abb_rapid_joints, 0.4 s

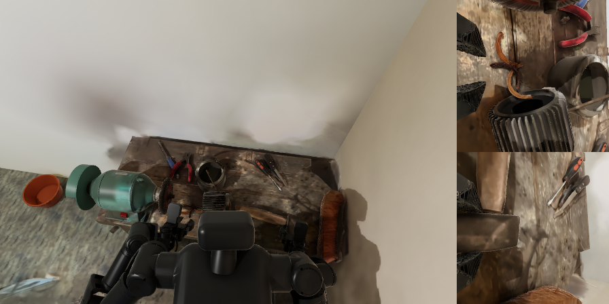R joints 58 -13 -17 -162 -45 51 -32, 253 -289 55, 70 -14 -70, -21 -98 -2, 47. L joints 29 38 16 -159 101 70 66, 270 189 89, 59 -15 -79, -23 -97 0, 35. Camera -141 -29 1297, 54 3 -84, 3 -100 -1
T_ROB_R: MoveAbsJ [57.6,-12.8,-17.2,-162.5,-45.3,50.6,-31.7], vmax, fine, tool0;
T_ROB_R: g_MoveTo 47.3;
T_ROB_L: MoveAbsJ [28.7,37.7,15.7,-158.6,101.2,70.5,66.2], vmax, fine, tool0;
T_ROB_L: g_MoveTo 34.9;

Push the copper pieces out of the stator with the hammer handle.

T_ROB_R: MoveAbsJ [61.0,-19.0,-10.7,-155.1,-40.2,37.9,-32.1], vmax, fine, tool0;
T_ROB_R: g_MoveTo 63.9;
T_ROB_L: g_MoveTo 34.2;
